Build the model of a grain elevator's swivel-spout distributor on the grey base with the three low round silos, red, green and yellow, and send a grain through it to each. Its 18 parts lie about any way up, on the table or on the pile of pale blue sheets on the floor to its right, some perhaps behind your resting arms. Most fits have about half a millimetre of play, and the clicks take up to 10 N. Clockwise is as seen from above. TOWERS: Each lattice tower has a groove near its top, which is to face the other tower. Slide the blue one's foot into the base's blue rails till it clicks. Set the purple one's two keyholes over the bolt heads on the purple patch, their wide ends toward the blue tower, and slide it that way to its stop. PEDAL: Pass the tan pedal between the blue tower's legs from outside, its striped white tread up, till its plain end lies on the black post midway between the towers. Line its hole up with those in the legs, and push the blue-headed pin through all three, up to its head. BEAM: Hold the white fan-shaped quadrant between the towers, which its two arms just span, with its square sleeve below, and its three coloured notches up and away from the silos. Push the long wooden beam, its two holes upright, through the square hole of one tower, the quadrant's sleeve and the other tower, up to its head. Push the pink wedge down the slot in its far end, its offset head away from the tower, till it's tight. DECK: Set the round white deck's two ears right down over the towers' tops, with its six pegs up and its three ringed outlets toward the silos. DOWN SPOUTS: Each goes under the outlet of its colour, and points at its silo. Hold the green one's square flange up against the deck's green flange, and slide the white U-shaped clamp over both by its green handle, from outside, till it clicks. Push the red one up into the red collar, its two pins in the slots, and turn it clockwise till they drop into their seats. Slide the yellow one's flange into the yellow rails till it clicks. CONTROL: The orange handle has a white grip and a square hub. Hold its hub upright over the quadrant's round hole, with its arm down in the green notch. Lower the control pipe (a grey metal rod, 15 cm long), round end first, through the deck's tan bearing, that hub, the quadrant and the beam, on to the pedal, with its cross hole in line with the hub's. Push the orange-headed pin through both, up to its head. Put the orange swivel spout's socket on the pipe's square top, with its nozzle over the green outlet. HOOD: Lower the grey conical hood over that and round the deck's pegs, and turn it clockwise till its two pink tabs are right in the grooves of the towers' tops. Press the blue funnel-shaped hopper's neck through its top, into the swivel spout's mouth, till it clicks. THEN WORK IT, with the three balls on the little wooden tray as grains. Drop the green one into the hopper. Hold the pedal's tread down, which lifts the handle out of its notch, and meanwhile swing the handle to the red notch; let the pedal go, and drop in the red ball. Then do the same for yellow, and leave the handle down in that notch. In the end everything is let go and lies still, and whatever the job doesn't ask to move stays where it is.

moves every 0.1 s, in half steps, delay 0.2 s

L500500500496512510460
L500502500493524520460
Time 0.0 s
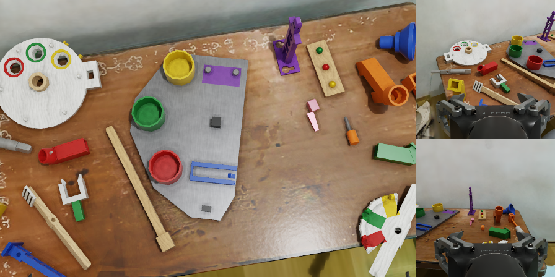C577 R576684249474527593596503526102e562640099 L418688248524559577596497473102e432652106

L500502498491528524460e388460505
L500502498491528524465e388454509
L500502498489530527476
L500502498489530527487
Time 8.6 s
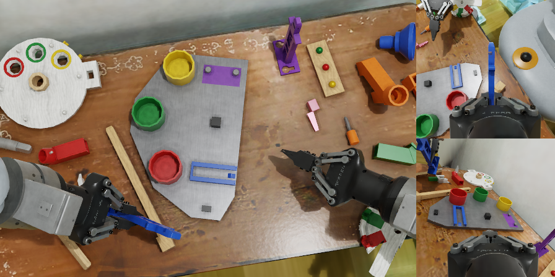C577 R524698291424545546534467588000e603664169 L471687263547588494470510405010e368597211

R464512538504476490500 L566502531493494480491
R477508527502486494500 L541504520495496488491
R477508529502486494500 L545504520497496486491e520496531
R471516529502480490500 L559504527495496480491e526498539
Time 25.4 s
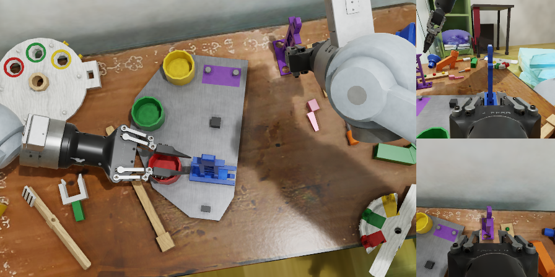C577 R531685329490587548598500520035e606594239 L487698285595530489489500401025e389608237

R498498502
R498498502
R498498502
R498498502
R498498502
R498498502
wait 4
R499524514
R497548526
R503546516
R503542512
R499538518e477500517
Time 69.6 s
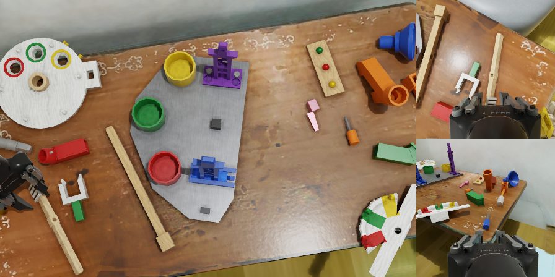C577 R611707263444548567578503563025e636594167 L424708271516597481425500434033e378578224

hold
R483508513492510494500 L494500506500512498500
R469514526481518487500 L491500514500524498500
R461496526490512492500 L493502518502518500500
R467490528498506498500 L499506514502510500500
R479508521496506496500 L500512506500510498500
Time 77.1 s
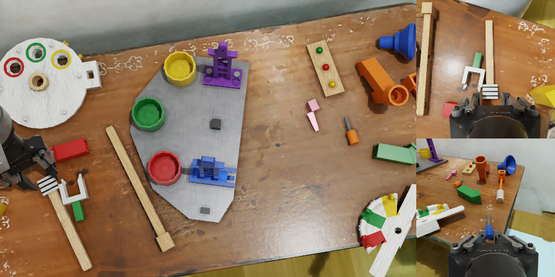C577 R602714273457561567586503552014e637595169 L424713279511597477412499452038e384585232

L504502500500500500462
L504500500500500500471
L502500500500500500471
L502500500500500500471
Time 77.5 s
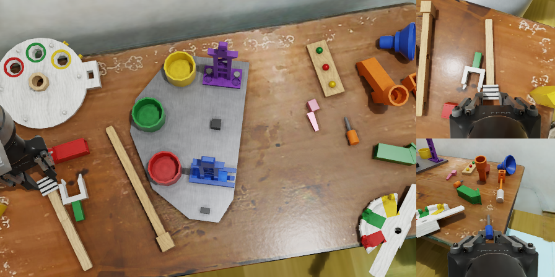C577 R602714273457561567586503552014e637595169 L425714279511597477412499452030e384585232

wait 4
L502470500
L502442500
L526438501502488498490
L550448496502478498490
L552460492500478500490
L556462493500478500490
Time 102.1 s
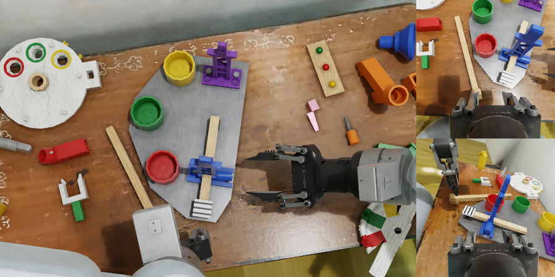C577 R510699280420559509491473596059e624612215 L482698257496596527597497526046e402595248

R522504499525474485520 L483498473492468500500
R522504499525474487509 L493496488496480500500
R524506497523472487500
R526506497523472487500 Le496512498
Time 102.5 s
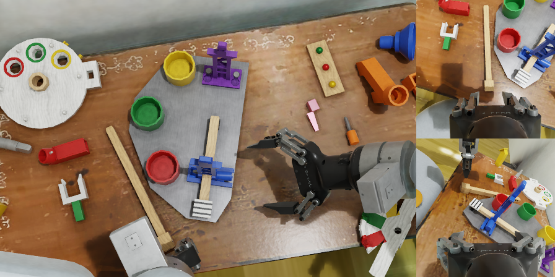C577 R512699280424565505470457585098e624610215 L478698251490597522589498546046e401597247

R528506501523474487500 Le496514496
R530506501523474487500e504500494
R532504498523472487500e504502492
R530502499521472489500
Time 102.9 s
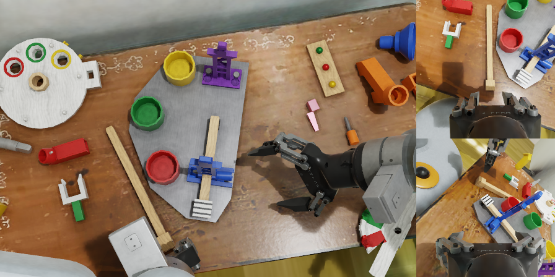C577 R516699278429570501449447568099e624608216 L478698251490597521588499548046e401598247

R532506498521472489500
R534504500521470489500
R534502502521470489500
R536502506522472491500
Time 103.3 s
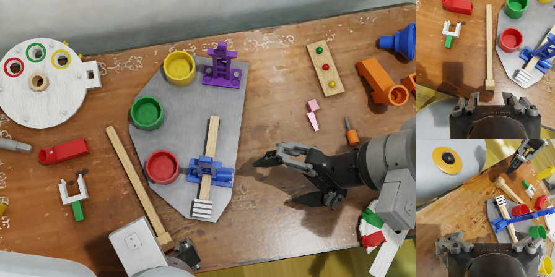C577 R520699277434575497432442545099e624608216 L478698251490597521588499548046e401599247

R536502504522472491500
R538504502520470491500
R536502500520470491500
R540504502519470489500e476376547
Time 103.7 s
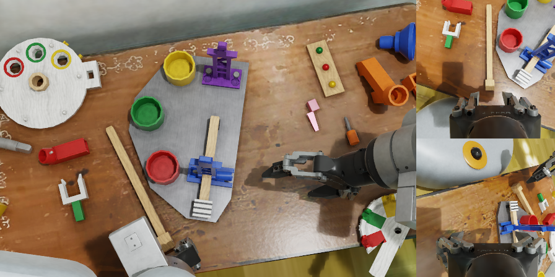C577 R525699276439579494421441518099e624605216 L478698251490597521588499548046e401599247

R548504500519468487500
R552504500519466487500
R546504498517466489500e471428525
R542504500516466491500e475442519
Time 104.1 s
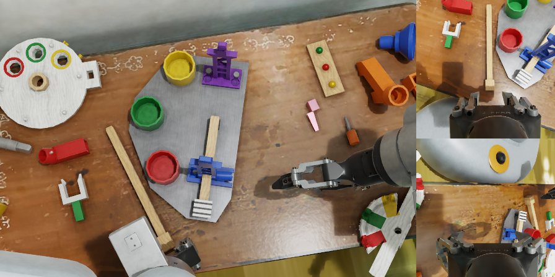C577 R529698275445583491418444490099e620588223 L478698251490597521588499548046e401599247

R544504502516466491500
R544504502516468491500
R538502500516468493500
R536502500514466495500e482464509
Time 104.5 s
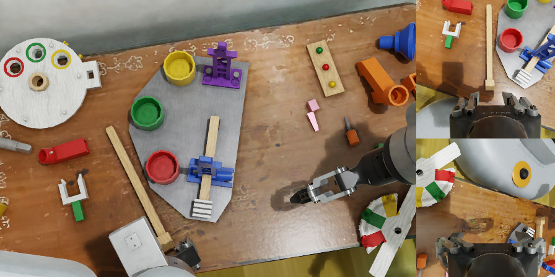C577 R536699273452587487421451462099e616578227 L478698251490597521588499548046e401599247

R534502498514466495500e473454515
R542502500514464493500
R540502498512464495500
R538502498512464495500
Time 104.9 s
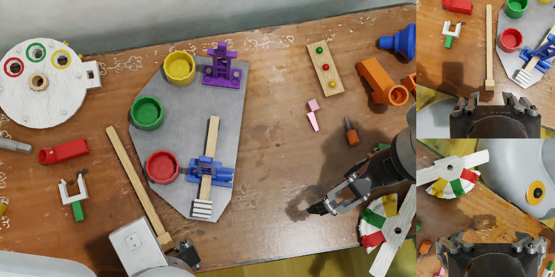C577 R541699272459590484433458438099e612573228 L478698251490597521588499548046e401599247

R538502500512464495500e467458516
R536500498510464496500e463456518
R544502498510462494500
R538502500510464496500
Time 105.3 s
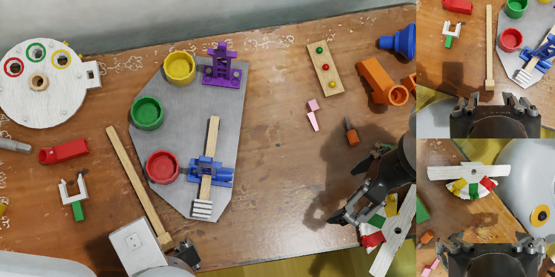C577 R546699271465592481452465419099e608568230 L478698251490597521588499548046e401599247

R534502498510464498500
R534500498508462498500
R534502496506462498500
R532502498506462498500
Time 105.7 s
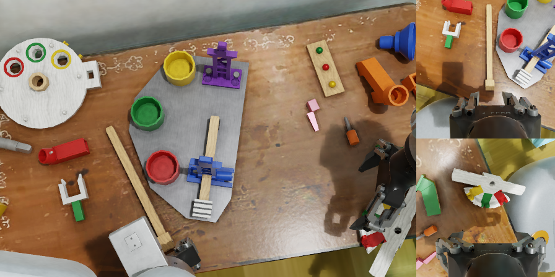C577 R552699270473594478476472407099e604563232 L478698251490597521588499548046e401599247

R532502498506462498500
R530500499504462498500
R528500499504462500500
R528500501504462500500
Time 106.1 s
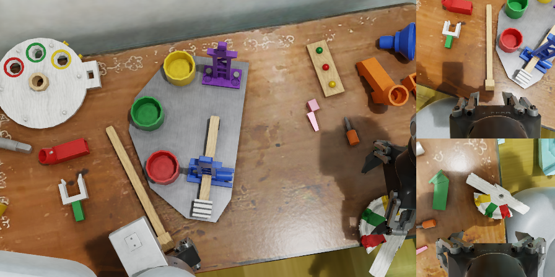C577 R557699269480595475504475403099e601561234 L478698251490597521588499548046e401599247

R528500499502462498500
R526500501502462498500
R524502501502462500500
R520502499500478500500
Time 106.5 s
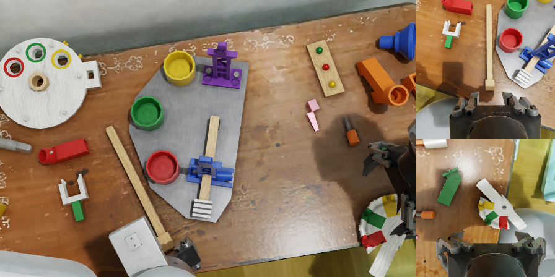C577 R561699268488595473531477408099e598560235 L478698251490597521588499548046e401599247

R518500499500478500500
R522502499500468500500
R516502499500478500500
R516502499498476500500
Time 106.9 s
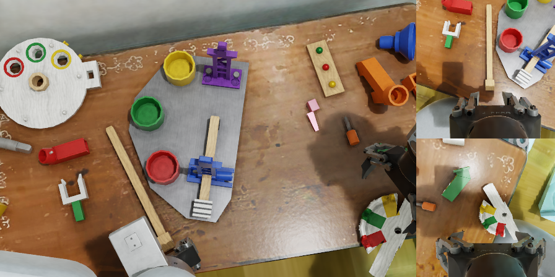C577 R563699268493595471550478416099e596559237 L478698251490597521588499548046e401599247

R518502499496466500500
R516502499496462500500
R514502501496462502500
R512502499496462502500
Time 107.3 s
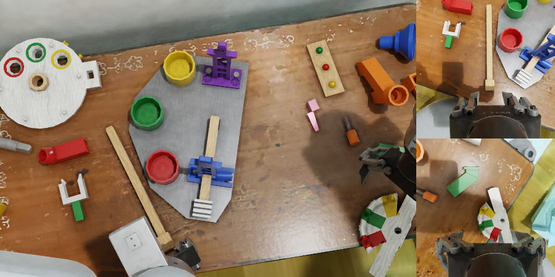C577 R565698267499595469568478430099e594559238 L478698251490597521588499548046e401599247

R512502501496462500500
R506502502498478500500
R504504502500494500500
R508502502
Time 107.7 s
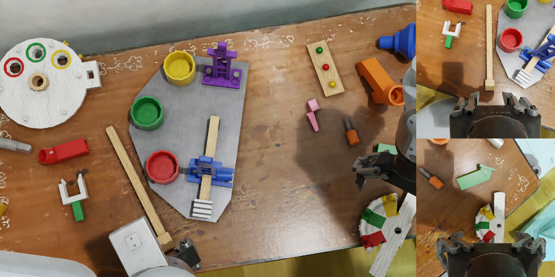C577 R566698267506594467584477450099e591560240 L478698251490597521588499548046e401599247

R508502500
R508502500
R508502500
R508502500
R508502500
R506502500
R506502500
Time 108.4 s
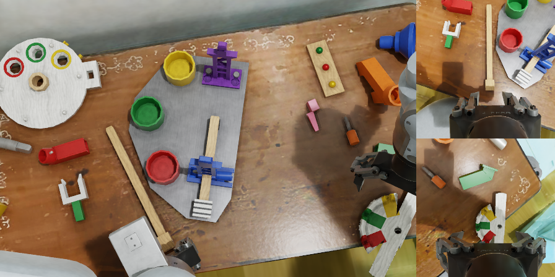C577 R566698267507594467584477452099e591560241 L478698251490597521588499548046e401599247

hold
hold
hold
hold
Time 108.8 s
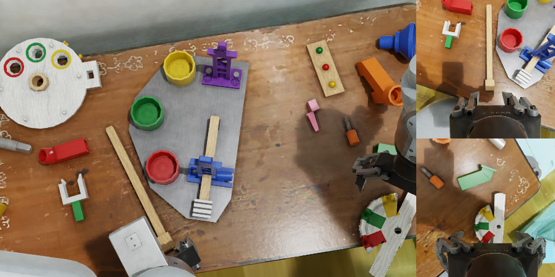C577 R566699267507594467584477452099e591560241 L478698251490597521588499548046e401599247

R504522490 L496528506
R503540482 L494548510
R503544474496500500500 L490552506500500500500
R501538478 L492542506
R503532484 L494536504
R503526488e481502513 L496530504
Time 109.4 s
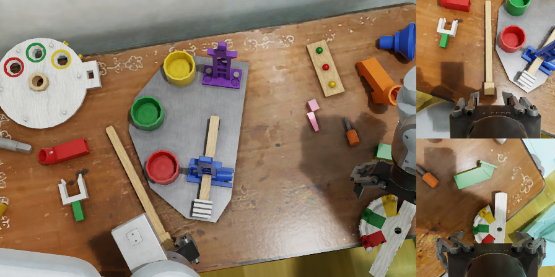C577 R567705264507594467585477452099e591563242 L477705253491597522588498547046e400603246

R502522490e477498513 L496524504
R504514492 L498520502
R502512494 L498516502
R502510496 L500514502
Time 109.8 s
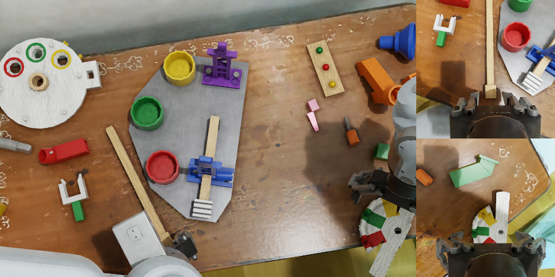C577 R567710262506594466585477452099e589565244 L476711254491597522588498548046e400605246

R500510496e478494509 L500512502
R500510496e473492511 L500512502
R504506496 L500514500
R502502500 L500510500
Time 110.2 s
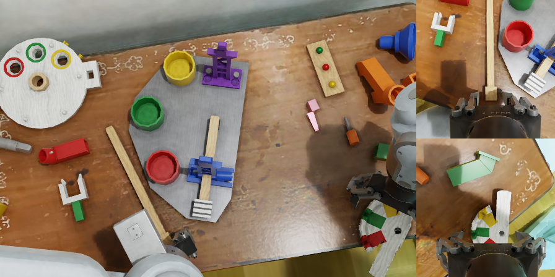C577 R567713261506594466585477452099e587565245 L476713255490597522588498548046e400607246

R500500500500500500460 L500504498500500500460
R498500502500500500460 L502500500500500500460e504492504
R498500500500500500460e490494502 L502500500500500500465e504492504
R498500500500500500460e490494502 L500500500500500500479
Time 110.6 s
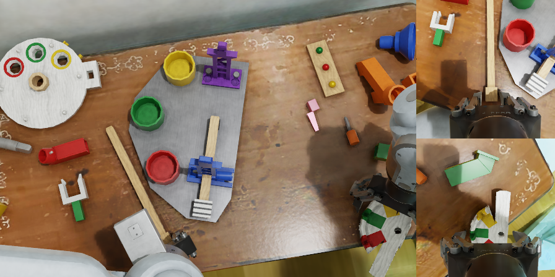C577 R568713261507594466584477452083e585565246 L476714255490597522588498548029e401607246

R498500500500500500460 L500500500500500500479
R498500500500500500460 L500500500500500500479
hold
hold
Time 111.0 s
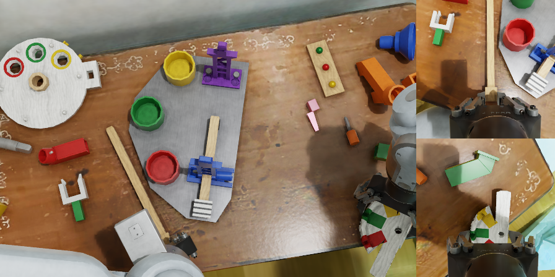C577 R568713261507594466585477452075e584564246 L476714255490597522588498548022e401606246

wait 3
R498470500 L502472500
R498440500 L502442500
R490450508504510500490 L493434524510502500490
R479480513506522500490 L482444545518504501490
R474496509504524498490 L472450551520504503490
R482498505502514498490 L481468531514504503490
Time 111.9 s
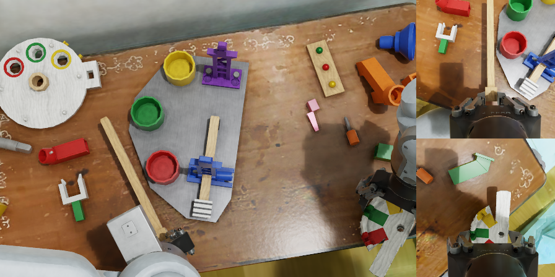C577 R566706262504594467582478447075e585559244 L475705258490596526588496547022e399601246

R482498507502514498490 L484472535512504501490
R476498509504522498490 L480470547514504503490
R473498513504524498490 L475462561518504503490
R480496507502514500490 L484476539512502501490
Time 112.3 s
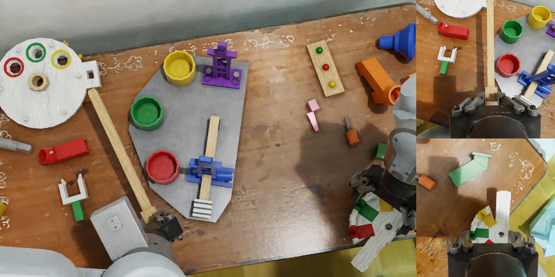C577 R562706264501595469573478435075e584559244 L471698266489593536589493544022e396595244

R482498509502514500490 L480476539512504501490
R477498511504520498490 L474472549514506501490
R473498513504524498490 L467466560518506503490
R478498507502514500490 L478478537512504501490
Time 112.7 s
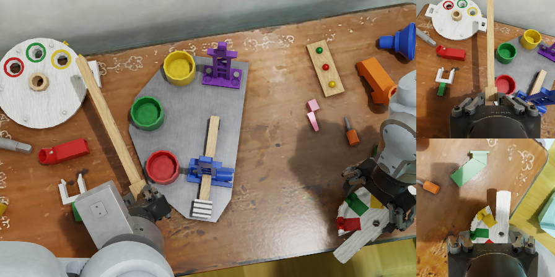C577 R557706266498596471562479425075e584559244 L467692276490588546591490541022e393591241

R480498509504514500490 L471484531508504500490
R475498511504522500490 L458482540510506500490
R471498511504524500490 L446478551514506499490
R482498509502514500490 L465486532510504500490
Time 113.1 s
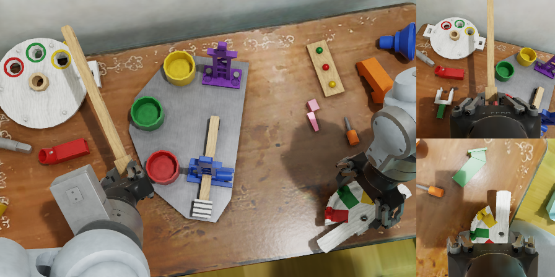C577 R553706268495597475551481416075e584559244 L461688285491584554592487536022e387588236

R482498507502514500490 L457498518506504498490
R477498511504522498490 L443506517506508496490
R471498515504524498490 L423510518506508496490
R480498507502514500490 L454506508504504498490
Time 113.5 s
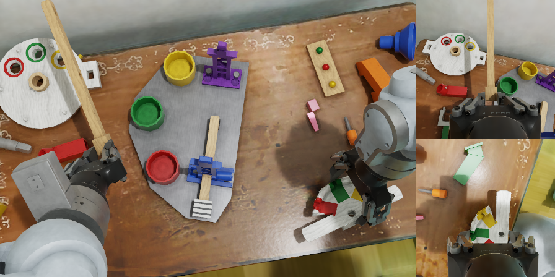C577 R549706271492597478538483409075e584559244 L453685292495580560594483530022e378587226

R480498509502514500490 L454514494502502494490
R479498511504520500490 L449522484504506490490
R473498513504524500490 L427532475502504490490
R482498505502514500490 L457522480500504494490
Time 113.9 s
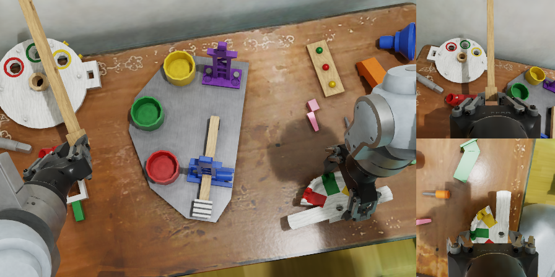C577 R545706273490598482525485404075e583559244 L442687293502578563594478525022e369589212

R482498507502514500490 L463524472498502494490
R479498511504522498490 L466526462500506490490
R473498513504524500490 L451536446498504490490
R480498505502514500490 L470526461498502494490
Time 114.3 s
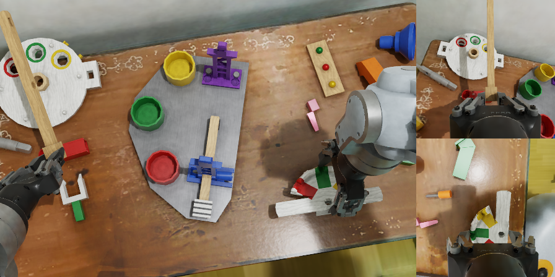C577 R542706276489598486511487401075e584559244 L433692288509577563594472521022e362592195

R484500507502514500490 L482524457498504492490
R479498511504522500490 L487524445499508488490
R475498513504524500490 L476534427495504486490
R482498507502514500490 L486522453498502490490
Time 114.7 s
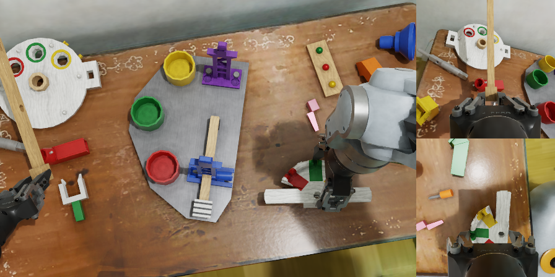C577 R538705279488599490496490401075e584560245 L427697280516577562592466518022e359595178

R482498507502514500490 L498518454498504490490
R481498511502522500490 L505520440497506486490
R477498513504524500490 L502528424495506484490
R484498509502514500490 L504518452498504490490
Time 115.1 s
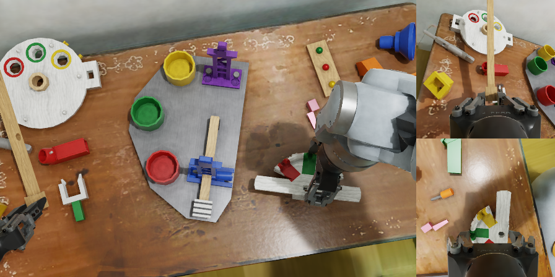C577 R535705281488599495482493402075e584561245 L426701269525576561590458515022e359598163

R482498507502514502490e482492505 L510514455498504490490
R481498511504522500490e476488505 L523512443497506484490
R485496517504524498490 L527518427495506482490
R488496509502514498490 L516512453498504490490
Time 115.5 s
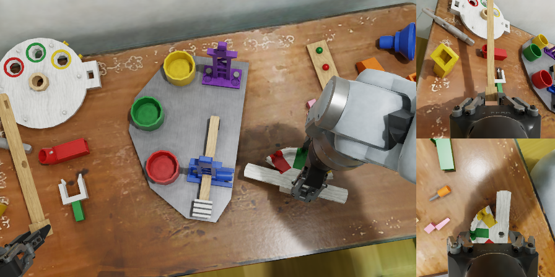C577 R531705284488599499468495405075e583561246 L428704259535573558586450512022e361599151

R484496511502514500490e478490505 L524508459497504488490e510506467
R481496513504520500490e472488505 L542502450497508482490e512508463
R485494519506522498490 L547504440497508480490
R490496510504514498490 L528504463497504488490
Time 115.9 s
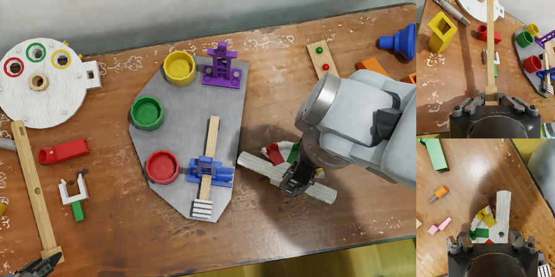C577 R529705286489599502455497411075e580560247 L434706248545570555580441509022e363599144

R484496509502514500490 L532502466495504486490
R482498509502520500490e476492505 L550492462497508482490
R479496513504522500490e470490505 L558494451497510480490e505506488
R491496512504514498490 L538496466497506486490e505510488
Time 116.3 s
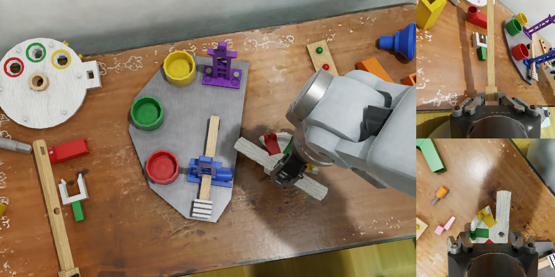C577 R527705289490599506443500418075e577560247 L442706240555565552573432507022e365599140

R491494512504514498490 L541490474497506486490
R485494515504520500490 L555482471497510480490
R479494517506524500490 L566478463497510476490
R486496511504516500490 L541488476497506486490
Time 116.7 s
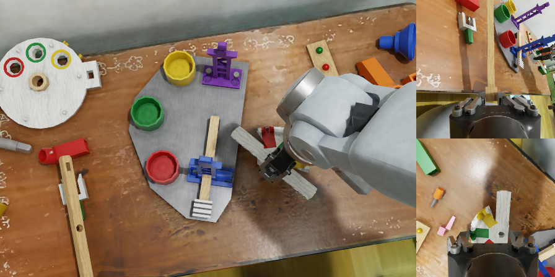C577 R525704291493599510432503427075e573559248 L451704233565559548565424504022e365600140

R483496511504516500490 L543492478497508484490
R481496515504528500490 L559488475497512474490
R481496513504522500490 L549494476497512478490e485512553
R481496517506524500490e500516508 L545504478497514478490e481510595
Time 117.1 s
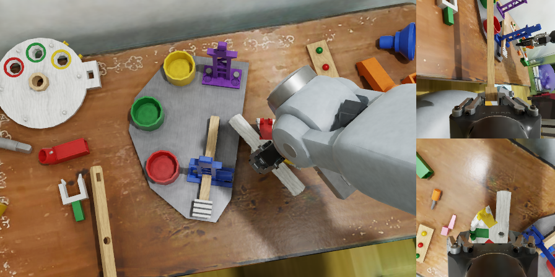C577 R523704294496599514421506439075e571559249 L462700228576549543553415502022e363600146

R479496519506534498490e502524510 L547504482497514474490
R479496511504522502490 L529510485497512484490
R479496513504520502490 L536508492497512478490e527600437
R483494515506532500490 L546504498496516468490
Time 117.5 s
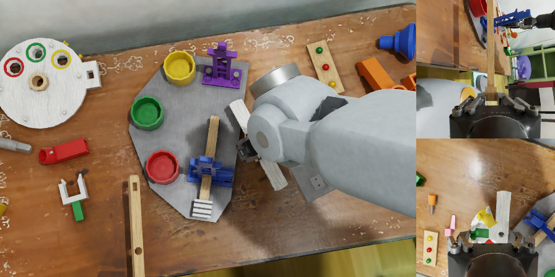C577 R520703297501598518410509456075e570562251 L472700224587536534539408500022e361606159

R477494519508536498490e501532512 L545506510496514466490
R477494517506532498490e511540514 L537508512497514472490
R476498507502522504490 L524506509499510482490
R482496509504518502490 L520504507499508484490e512542533
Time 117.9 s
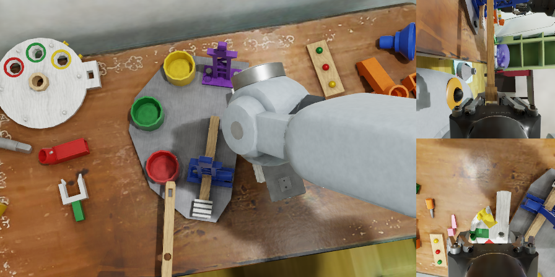C577 R518702300508597522403513478075e568565252 L481700222596518523518402499022e367627150

R488496509504520500490 L522502503497510484490e506534542
R484496509504516500490e510530508 L520504503497510486490
R488496509504512500490e520536507 L516502503497508488490
R486500503502512504490 L512502503498506490490
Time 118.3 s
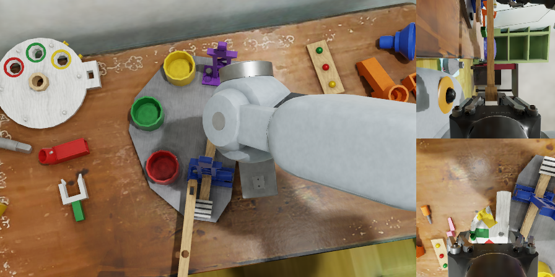C577 R516701301512597523401514492075e568569254 L485701223599506516506400500022e370637155

R490498502500506504490 L508504502e494500534
R492496506502512502490 L504502500e484486537
R490496508504520500490e502528506 L500502496
R484496509504522500490e500536508
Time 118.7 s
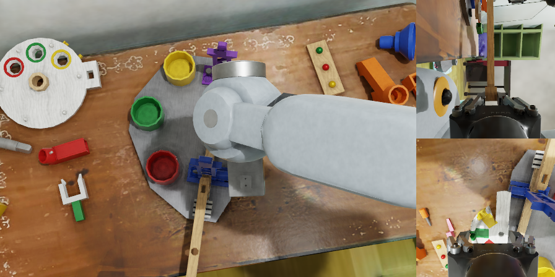C577 R515701302513596523401513500075e570574255 L487701224599501513501400501022e372641159

R482498505502516502490
R490498504502508502490 Le493490516
R492498502 Le493490516
R496498500
